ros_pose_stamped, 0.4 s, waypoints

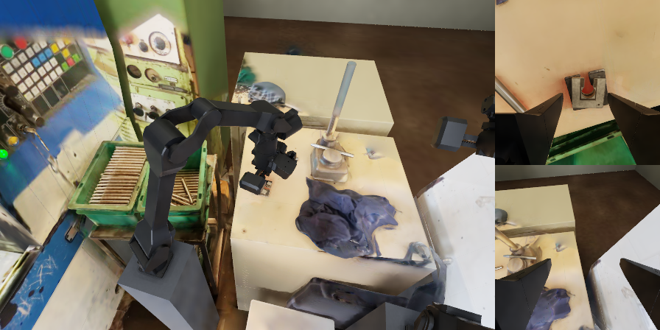R 353 -313 277, 77 1 -64, 0 -100 0, 86. L 302 114 36, 0 -1 -100, -98 19 0, 56. Camera -181 17 688, 62 19 -77, 29 -96 0
right_pose: {position: {x: 0.3526, y: -0.3125, z: 0.2766}, orientation: {x: -0.906, y: -0.001, z: -0.423, w: 0.003}}
right_gripper: {position: 0.0860}
left_pose: {position: {x: 0.3015, y: 0.1144, z: 0.0357}, orientation: {x: 0.635, y: -0.772, z: 0.001, w: 0.003}}
left_gripper: {position: 0.0563}

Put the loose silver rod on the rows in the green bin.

left_pose: {position: {x: 0.4036, y: 0.0969, z: 0.0417}, orientation: {x: 0.796, y: -0.605, z: 0.002, w: 0.005}}
left_gripper: {position: 0.0406}
